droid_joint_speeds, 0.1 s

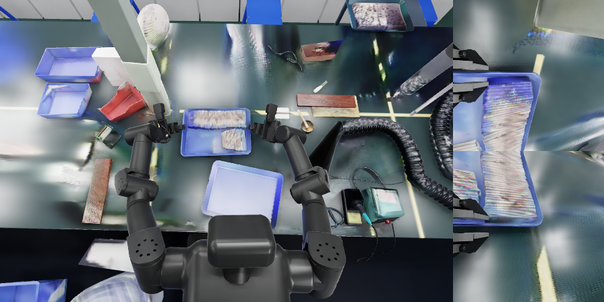R joints -56 -12 40 -38 -74 47 -9, 638 -93 35, 46 42 -78, 2 -89 -46, 20. L joints -56 27 -34 -37 60 54 -12, 628 274 41, 48 -41 -78, 1 -88 47, 19. Camera 64 26 1211, 35 1 -94, 2 -100 0

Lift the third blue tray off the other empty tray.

[-0.01, 0.01, 0.01, 0.05, 0.02, 0.00, 0.01, 0.81, 0.01, -0.01, 0.01, -0.03, 0.01, 0.00, 0.01, 0.82]
